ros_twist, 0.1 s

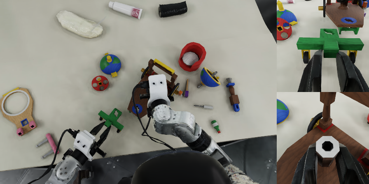R 357 -32 76, 86 0 -51, 1 -100 1, 20. L 242 133 55, 73 -66 -20, -67 -74 -1, 18. Camera 94 49 686, 37 -5 -93, -13 -99 0

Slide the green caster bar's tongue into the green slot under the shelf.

right_twist: {linear: {x: 0.000, y: 0.000, z: 0.000}, angular: {x: 0.00, y: 0.00, z: 0.00}}
right_gripper: {position: 0.000}
left_twist: {linear: {x: -0.054, y: -0.053, z: -0.025}, angular: {x: -0.11, y: -0.07, z: -0.06}}
left_gripper: {position: 0.000}
